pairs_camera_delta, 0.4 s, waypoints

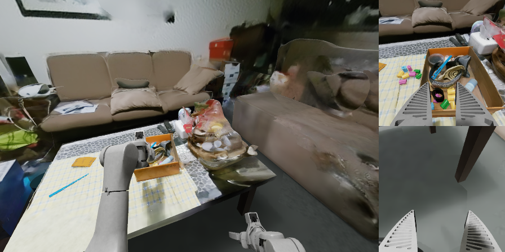R 268 542 764, 1 49 87, 100 -2 0, 119. L -228 148 802, -18 18 97, 98 -9 19, 61. Base. Camera 695, 0 -86 -50

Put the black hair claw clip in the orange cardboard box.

done
